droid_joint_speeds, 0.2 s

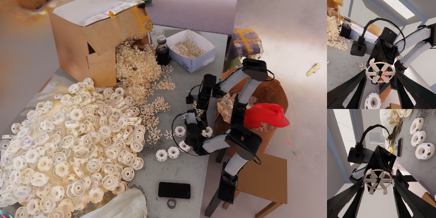R joints 8 82 22 59 -82 90, 230 -29 194, 0 100 0, -2 0 -100, 63. L joints -17 86 25 59 74 -28, 233 -9 195, -2 -100 -1, -87 2 49, 62. Camera 187 743 1162, 19 -59 -79, -95 -31 0

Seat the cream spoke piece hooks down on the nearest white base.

[0.00, 0.00, 0.00, 0.00, 0.00, 0.00, 0.50, 0.00, 0.07, 0.00, 0.16, 0.00, -0.08, 0.50]
